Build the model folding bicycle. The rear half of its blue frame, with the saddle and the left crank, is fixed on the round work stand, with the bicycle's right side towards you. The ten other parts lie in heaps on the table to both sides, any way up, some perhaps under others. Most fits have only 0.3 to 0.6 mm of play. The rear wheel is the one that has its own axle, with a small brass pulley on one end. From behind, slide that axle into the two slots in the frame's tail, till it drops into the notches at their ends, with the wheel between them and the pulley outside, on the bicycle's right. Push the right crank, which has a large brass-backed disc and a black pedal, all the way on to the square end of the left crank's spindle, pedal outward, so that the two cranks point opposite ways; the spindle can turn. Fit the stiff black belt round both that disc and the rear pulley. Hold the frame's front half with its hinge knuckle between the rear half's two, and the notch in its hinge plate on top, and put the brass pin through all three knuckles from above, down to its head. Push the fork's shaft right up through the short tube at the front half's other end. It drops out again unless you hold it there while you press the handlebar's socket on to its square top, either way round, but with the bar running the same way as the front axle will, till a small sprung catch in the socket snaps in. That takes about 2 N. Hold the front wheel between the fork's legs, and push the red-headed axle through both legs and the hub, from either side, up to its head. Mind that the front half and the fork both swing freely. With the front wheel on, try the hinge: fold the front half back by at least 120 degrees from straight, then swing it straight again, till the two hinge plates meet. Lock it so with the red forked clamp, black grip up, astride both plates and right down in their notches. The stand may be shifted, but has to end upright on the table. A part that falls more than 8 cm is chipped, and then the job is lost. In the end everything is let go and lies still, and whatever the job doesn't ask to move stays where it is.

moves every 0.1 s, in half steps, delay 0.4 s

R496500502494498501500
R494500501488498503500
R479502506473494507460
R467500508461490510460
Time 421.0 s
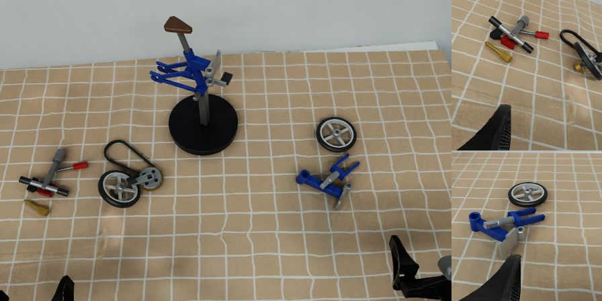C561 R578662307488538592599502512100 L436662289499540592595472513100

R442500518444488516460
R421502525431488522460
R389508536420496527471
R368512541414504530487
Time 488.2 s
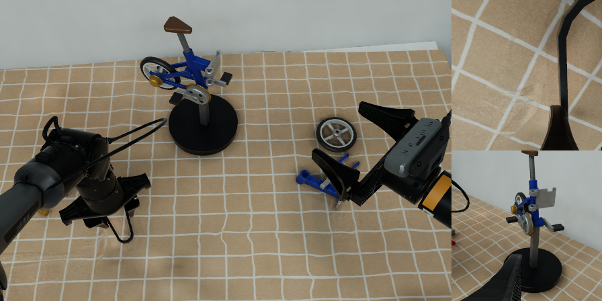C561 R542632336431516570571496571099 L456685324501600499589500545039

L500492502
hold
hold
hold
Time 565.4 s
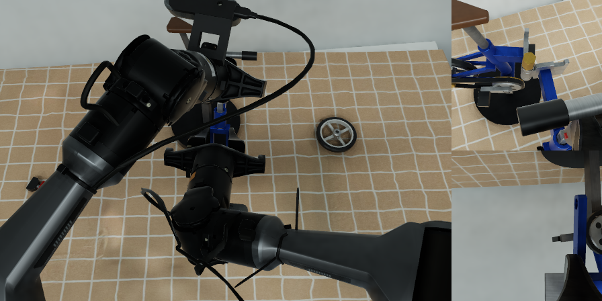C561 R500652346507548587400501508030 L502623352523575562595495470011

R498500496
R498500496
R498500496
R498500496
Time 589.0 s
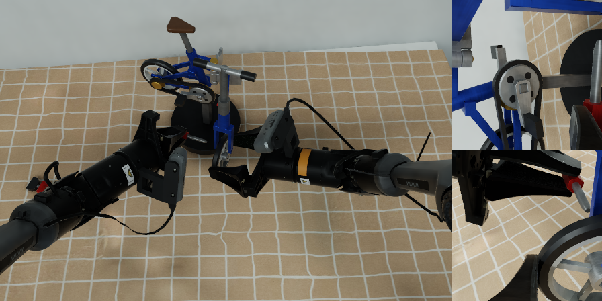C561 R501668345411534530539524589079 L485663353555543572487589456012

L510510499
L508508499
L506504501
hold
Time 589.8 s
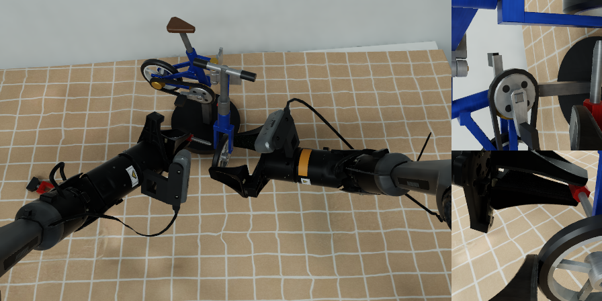C561 R501668345410533530538525589079 L486664352556544571487589455012

R502494500508498499490
R504488502518496498490
R502490502516496498490
R502494500510498499490
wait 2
R502498500
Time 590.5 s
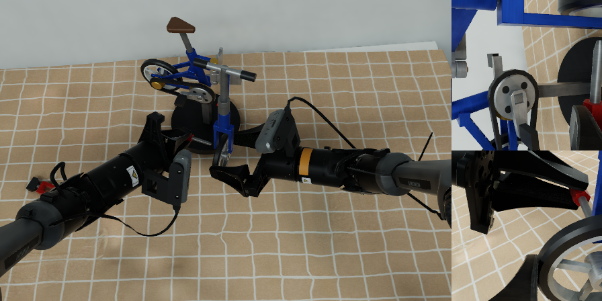C561 R501667345410532530538521590079 L486664353556543571487589455012

hold
hold
hold
hold
R500500500
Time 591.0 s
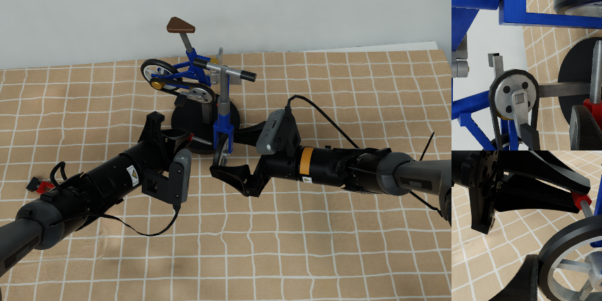C561 R502666345410531530537519591079 L487664353556543571488589455012

hold
R500498500
hold
R500498500
R500498500
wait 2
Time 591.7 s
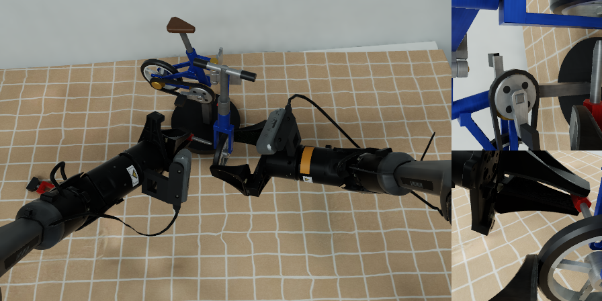C561 R502665345410531531537518591079 L487664353556543571488589455012

hold
hold
hold
R500496502
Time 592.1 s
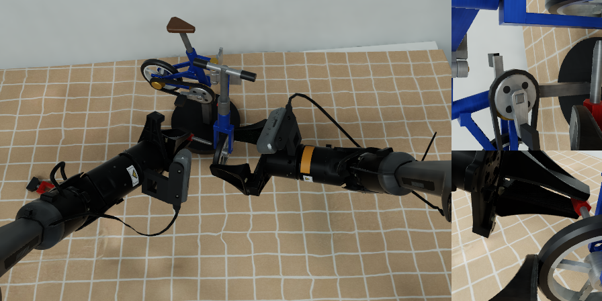C561 R502665346410530531537517591079 L487664353556543571488589455012

R500490502
R500486504
R499482506
R499486506
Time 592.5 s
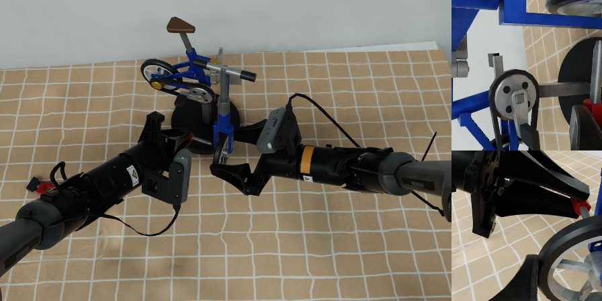C561 R502665345410531531537518591079 L487664353556543571488589455012

R499490506
R499494506
R499496506
R499496506
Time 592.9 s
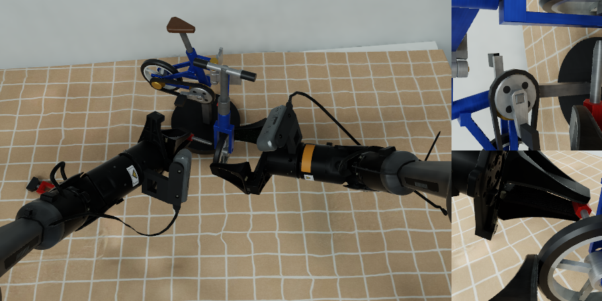C561 R502663345410531530537519591079 L487664353556543571488589455012

R499496506
R500496504
hold
hold
hold
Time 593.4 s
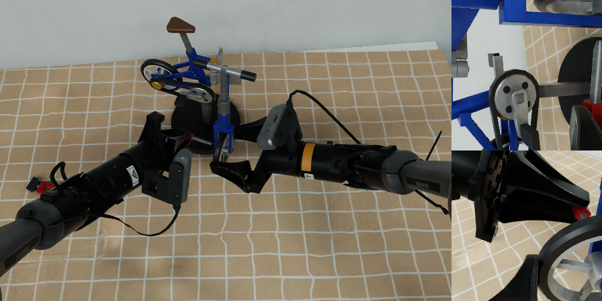C561 R502663346410531530537519591079 L487664353556543571488589455012

L502498498500496504490
R500500500 L504496496499492508490
L502498496501492508490
L498494498501494506490
L496490498
L496492498
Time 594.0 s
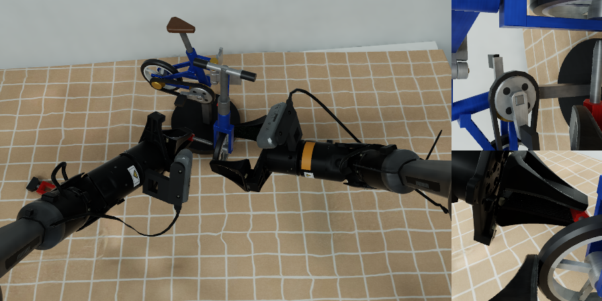C561 R502662346410531531537518591079 L487665352555544571488588455012

L496492498
L496492498
L496492498
L498492496
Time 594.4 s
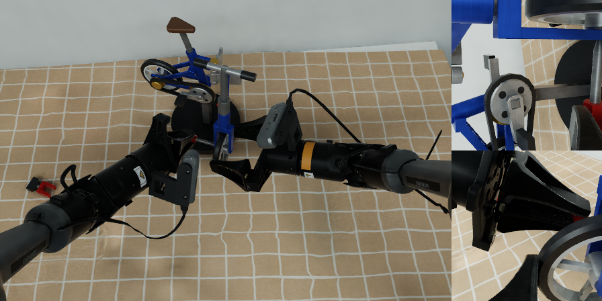C561 R502662346410531531537518591079 L488665352553545572488588454012

L500494496
L500498496
L502500496
L505500494
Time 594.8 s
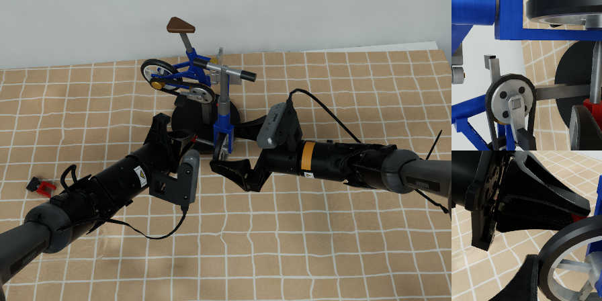C561 R502662346410531531537518591079 L488664352552545572487588454012

L505500494
L505498494
L505498494
L505498494
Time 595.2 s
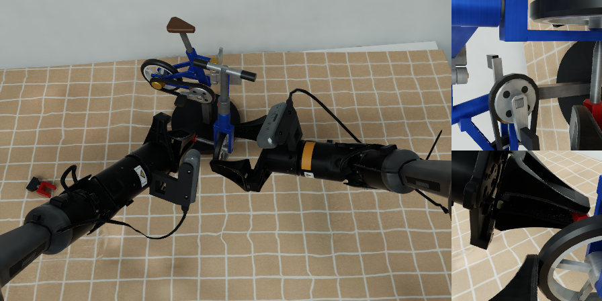C561 R502662346410531531537518591079 L488664352551545573487588454012

L505498494
L505500494
L505500494
L504500496
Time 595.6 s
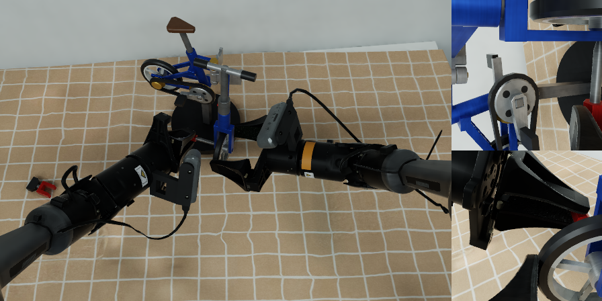C561 R502662346410531531537518591079 L488664352551546573487588454012

L504500496
L504500496
L504500496
L504500498
hold
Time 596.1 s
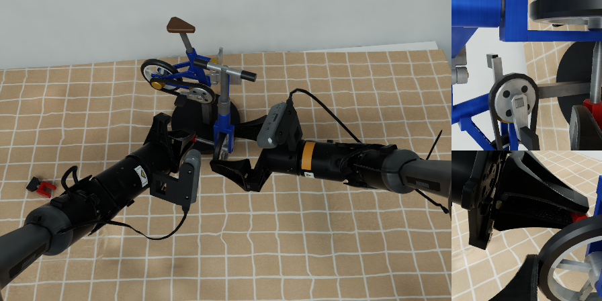C561 R502662346410531531537518591079 L488664352551546573487588454012

L492502503
L491502505
L494502503
L496502504
L496502504
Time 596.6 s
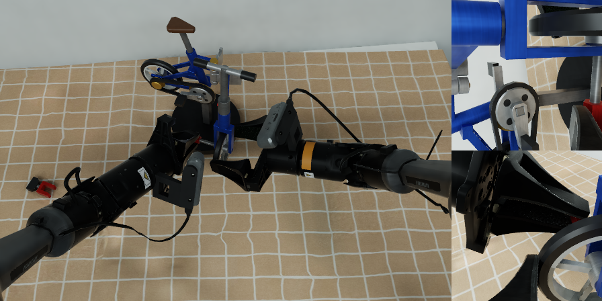C561 R502662346410531531537518591079 L490664351552545572486588455012

L496502502
hold
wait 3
L504502498
L508502497
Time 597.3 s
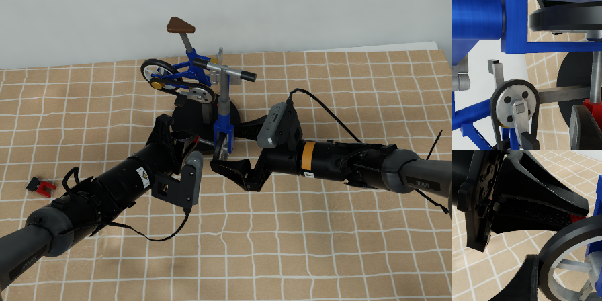C561 R502662346410531531537518591079 L489664351552545573486588455012

L513502495502500498490
L517502496
L519502494
L519502494
L517502496
L512502497
L508502499
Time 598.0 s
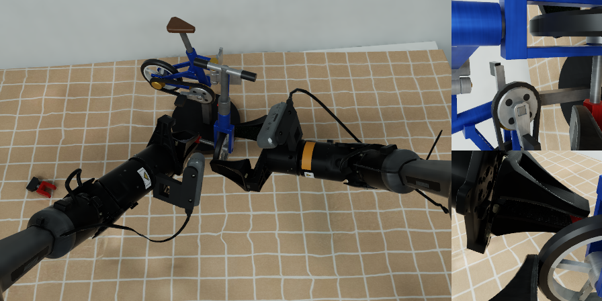C561 R502662346410531531537518591079 L490663351552544573486589456012

L506502499
L504502498
L504502500
hold
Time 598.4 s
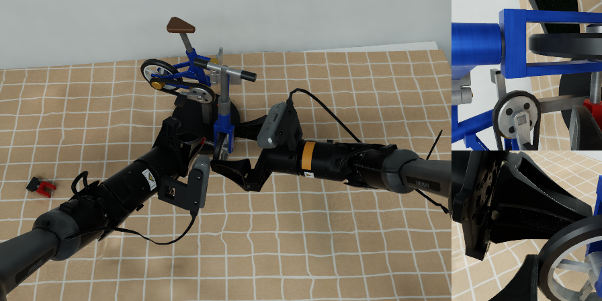C561 R502662346410531531537518591079 L492663350552544573486589457012

hold
hold
hold
L502502500
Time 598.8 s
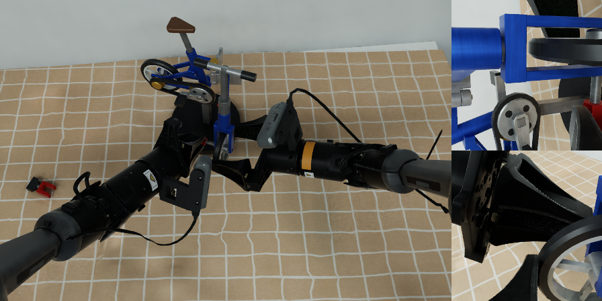C561 R502662346410531531537518591079 L492663350552544573487589456012

L504502498
L508500497
L513500495500502500490
L513500495
L513500495
L515500496502502500490
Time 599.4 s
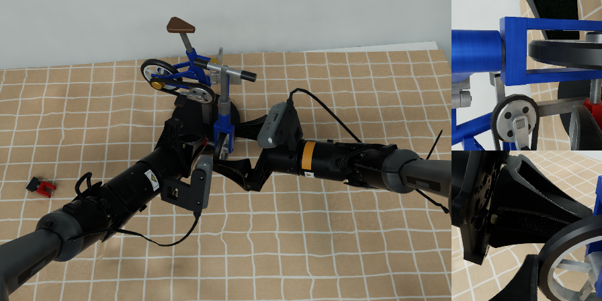C561 R502662346410531531537518591079 L493664350552544573488589456012

L513500495
L511500495
L513500495500504500490
L511500495
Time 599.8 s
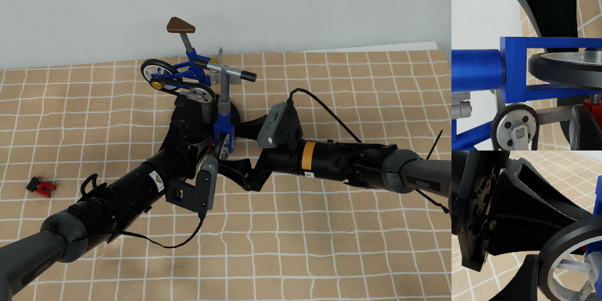C561 R502662346410531531537518591079 L495664349553544573488589456012

L511498495
L511498495
L511498495
L509500495
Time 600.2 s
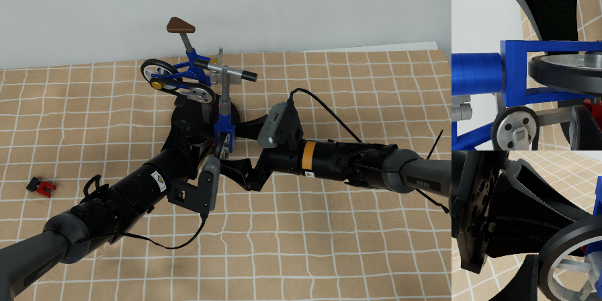C561 R502662346410531531538518591079 L495664349552544573488589456012

L506500497
hold
hold
L502500498500500500533
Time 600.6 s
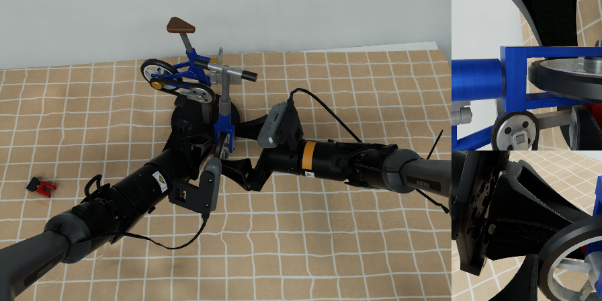C561 R502662346410531531538518591079 L496663349553544573488589456012

L502500498502500500533
L500500500502500500525
L500496500502500500506
L500496500
L500496500
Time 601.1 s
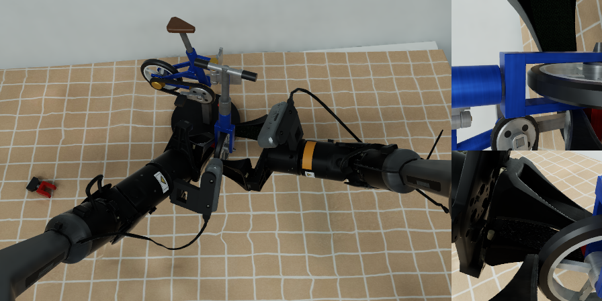C561 R502662346410531531538518591079 L497664349553544572487589455029

L500496500
hold
hold
hold
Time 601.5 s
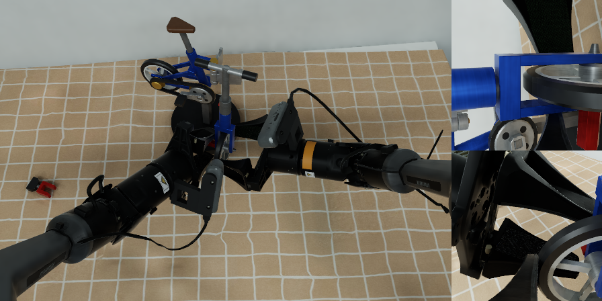C561 R502662346410531531538518591079 L497664349553544572486589456044

hold
L494496499
L490494499
L483492494
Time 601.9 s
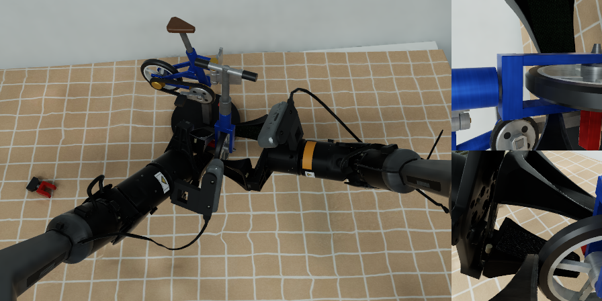C561 R502662346410531531538518591079 L497664349553544572487589456044

L475488491
L463486486498496500500
L451488484494492497500
L437494489485480492500
L426502492477470489500
L416514496464456482500
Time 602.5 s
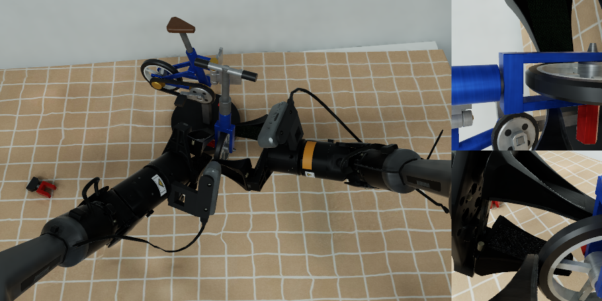C561 R502662346410531531538518591079 L496663347554543572487589456044

L407522500456444477500
L401528503449432470500
L395530502445426468500
L391532502446418464500
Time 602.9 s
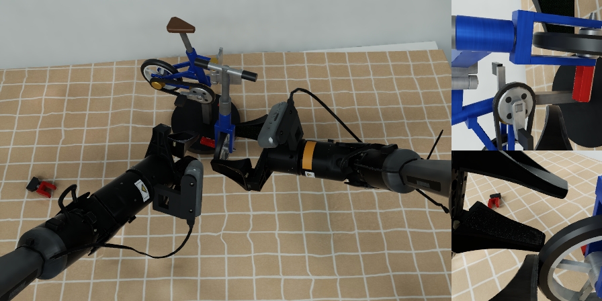C561 R502662346410531531538518591079 L489661345550545574495587450044

L389528501448414460500
L389524503452408460500
L391524502454406461500
L389522499458404461500
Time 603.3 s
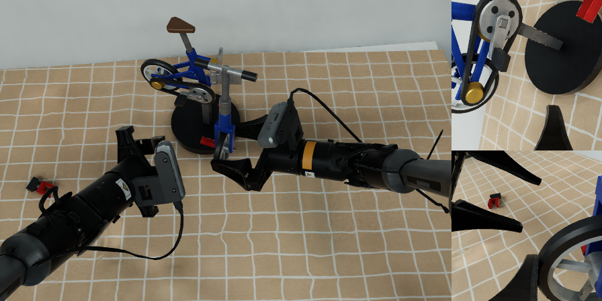C561 R502662346410531531538518591079 L476665344533558574527570434044

L389524499462404465500
L394528496462402463500
L396532494462400463500
L398532492462400463500
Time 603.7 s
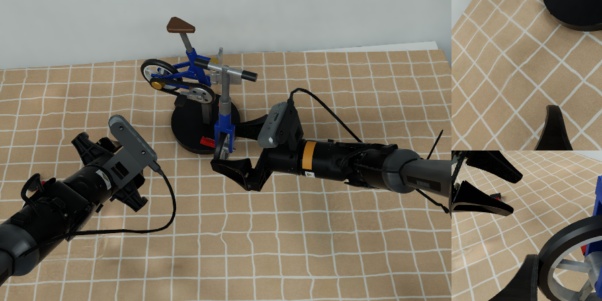C561 R502662346410531531538518591079 L460668344513572569570542443044

L400532491464400464500
L405532487466402464500
L409532486468402464500
L413530486470406466500
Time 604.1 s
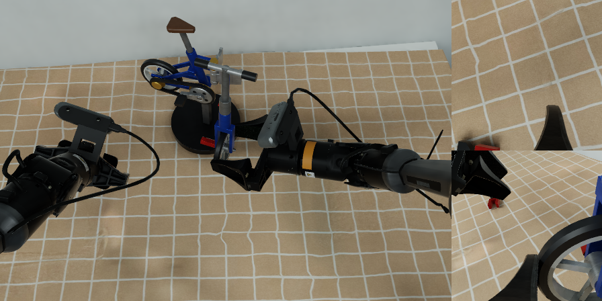C561 R502662346410531531538518591079 L446671345496582557596518481044

L417526485470410466500
L423524485471416469500
L429522484473420471500
L436522483475426473500
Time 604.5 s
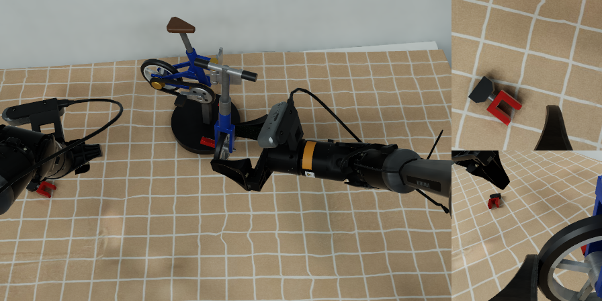C561 R502662346410531531538518591079 L432675345488592538595499531044

L440520483477430475500
L447518484478440477500
L456516483480448480500
L468512484484462484500
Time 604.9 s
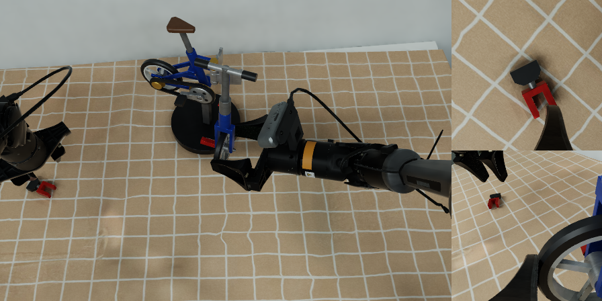C561 R502662346410531531538518591079 L421678345490597522571491569044

L476510483485472488500
L484506484489484493500
L487506486490490497500
L489504487492494497500
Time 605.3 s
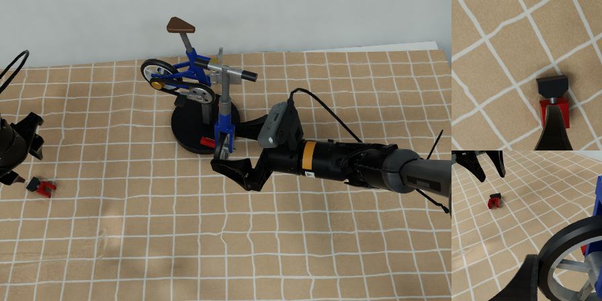C561 R502662346410531531538518591079 L414680345496599513546490588044

L491504487492494499500
L490504485492494499500
L490504485492494499500
L491504487494496499500
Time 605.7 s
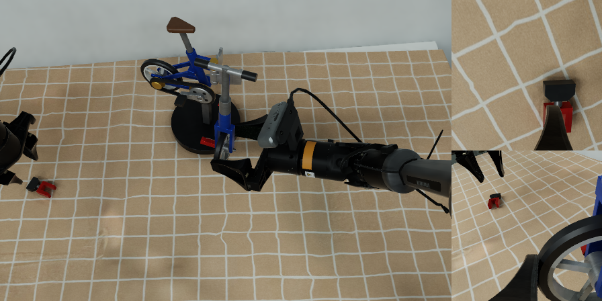C561 R502662346410531531538518591079 L413680345498599510539491592044

L493502493
L496500498
hold
hold
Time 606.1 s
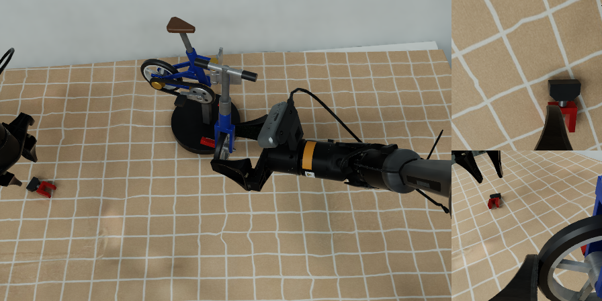C561 R502662346410531531538518591079 L412681344499600508537493592044

hold
R494500499500502502490
R488500499
R478502500500508504490
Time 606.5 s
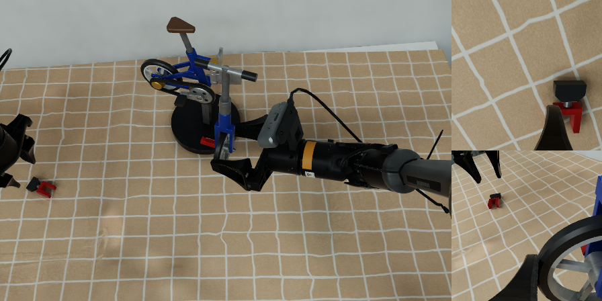C561 R502662346410531531538518591079 L412681343499600507537494593044

R470502501500514504490
R463502504501518506490
R461502506501520506490
R461504510501520506490
R460502512501520506490
